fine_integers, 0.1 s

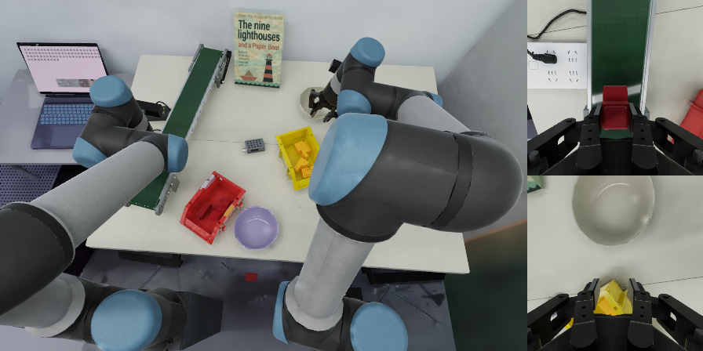R 614 -176 121, 6 22 -97, -25 -94 -23, 36. L 439 325 126, 0 0 -100, -16 -99 0, 29. Camera 31 -18 931, 41 1 -91, 5 -100 1
61356,-17649,12097,-28897,3811,-476,3604,43934,32477,12648,31301,-2574,-25,2877

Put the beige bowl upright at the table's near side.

67636,-22049,10405,-28713,4679,-471,3587,43936,32494,12633,31300,-2589,-37,7
